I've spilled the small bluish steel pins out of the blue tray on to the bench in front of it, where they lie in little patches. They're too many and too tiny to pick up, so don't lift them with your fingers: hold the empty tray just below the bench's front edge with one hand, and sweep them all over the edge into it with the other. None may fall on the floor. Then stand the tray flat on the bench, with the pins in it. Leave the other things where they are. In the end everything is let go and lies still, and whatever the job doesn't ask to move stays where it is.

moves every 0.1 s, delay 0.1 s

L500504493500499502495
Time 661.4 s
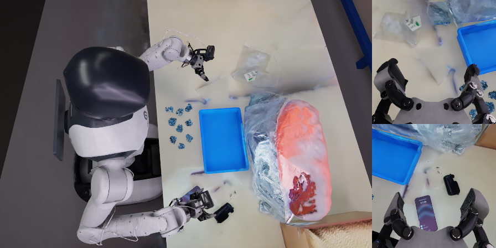C572 R533797252576558530538498408121e408775227 L541795420581557484482497402121e420786408

L501508487499498504495
L502515468497497508481
L503522456497495511484
L505526445496495513472
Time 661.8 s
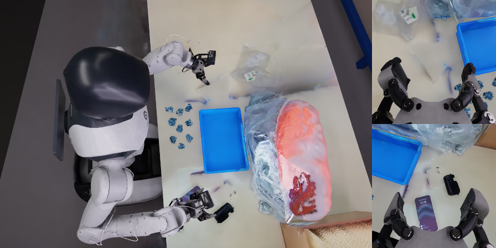C572 R533797252576558530538498408121e408775227 L541800413576564487488494401107e422787404

L506529443495495515480
L509531446495495514476e524502485
L512534451496495513485e524501487
L514539459497496512483
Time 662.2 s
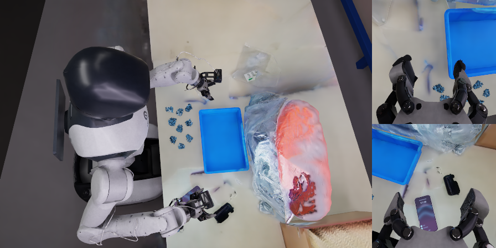C572 R533797252576558530538498408121e408775227 L544813393562577490500487401076e431789396

L517542462496496511489
L513532475498497509491
L509520483499499506495
L505508493
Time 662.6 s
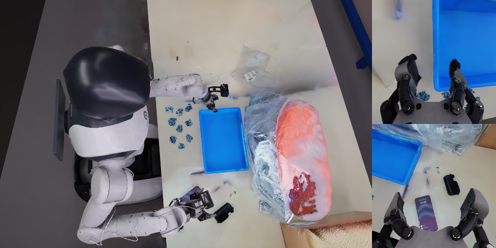C572 R533797252576558530538498408121e408775227 L549827380551585490507484402061e439789390

L501503497
hold
hold
L504505499500500500495
L507510499500500500495
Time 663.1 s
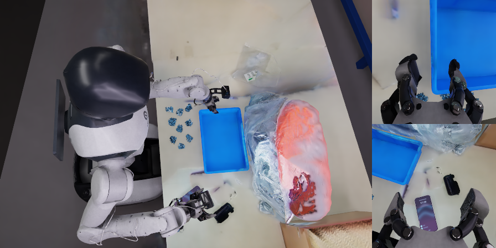C572 R533797252576558530538498408121e408775227 L550829379550586490508484402059e441788389

L511518498500500500488
L515524497499500500490
L515527496499501501486
L515526497500501501490
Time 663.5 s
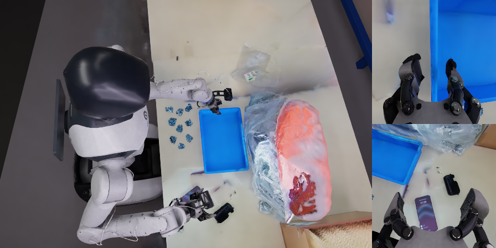C572 R533797252576558530538498408121e408775227 L555836379551586490507484402046e445788388

L513520498500500500490
L509515497500500500494
L505508498500500501464
L501503499500500501466
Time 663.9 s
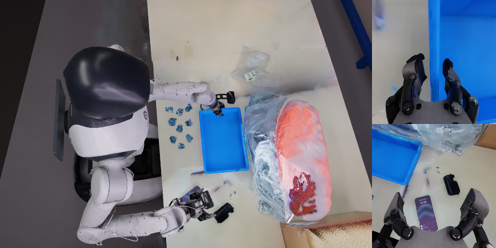C572 R533797252576558530538498408121e408775227 L560844378551586490507484402028e449787388

L501500499500500500479
L500500499500500500492
L500500499500500500492
L500500499500500500492
L498496499498500500492
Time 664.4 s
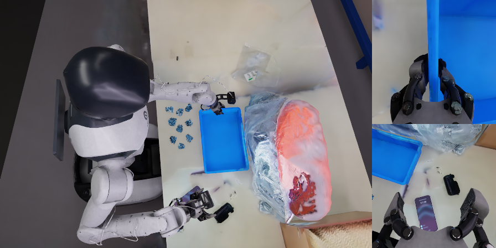C572 R533797252576558530538498408121e408775227 L560844378550586490507484402010e449786388

L497492498496500500492
L495484498493500499492
L493478498491500499493
L494481500493500499494
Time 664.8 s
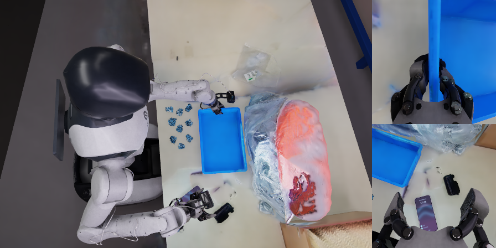C572 R533797252576558530538498408121e408775227 L558840376550585483507477403008e448787388

L498485500495500499494
L500492500497499499494
L501496500
L501498500
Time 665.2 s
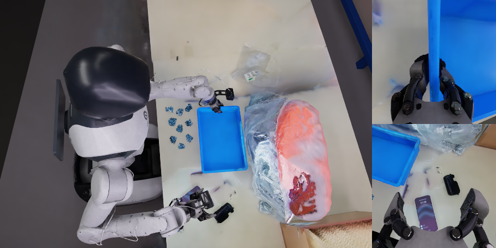C572 R533797252576558530538498408121e408775227 L557835376550584479507472404007e446787388

L501497499
L501497500
L501498499
hold
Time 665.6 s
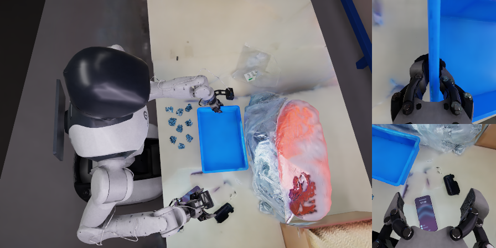C572 R533797252576558530538498408121e408775227 L557835376551583479507471405007e446787388

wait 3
L496500504
L492500508
L481501518
L473501526
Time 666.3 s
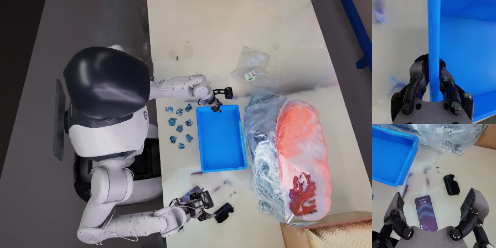C572 R533797252576558530538498408121e408775227 L555835378551583478507470405007e443788389

L462502537
L454501543
L449502548
L448502549e451495527
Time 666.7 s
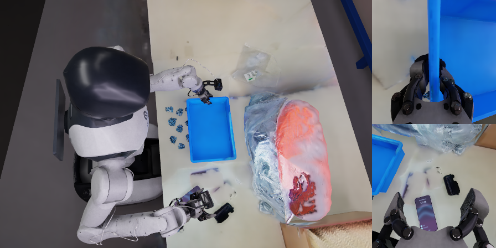C572 R533797252576558530538498408121e408775227 L539834392551583477507470405007e430789395

L447502549501498501494e450491528
L447502550
L446503549
L447502550
